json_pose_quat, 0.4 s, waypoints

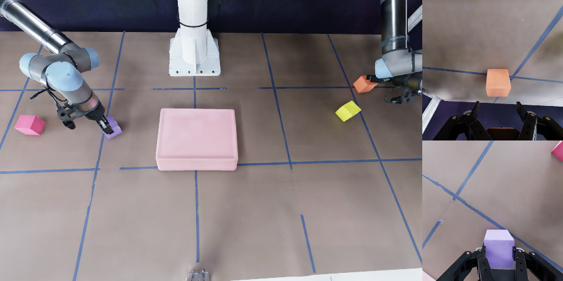R 428 -369 39, 0 0 -100, -84 -55 0, 55. L 216 857 91, -73 -11 -67, 15 -99 0, 88. Camera 857 1 807, -41 7 -91, 6 100 5
{"right": {"position": [0.428, -0.369, 0.039], "rotation": [0.001, 0.880, -0.474, -0.001], "gripper": 0.055}, "left": {"position": [0.216, 0.857, 0.091], "rotation": [0.030, 0.911, 0.070, -0.405], "gripper": 0.088}}

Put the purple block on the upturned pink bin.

{"right": {"position": [0.428, -0.367, 0.050], "gripper": 0.014}, "left": {"rotation": [0.031, 0.911, 0.071, -0.405], "gripper": 0.087}}
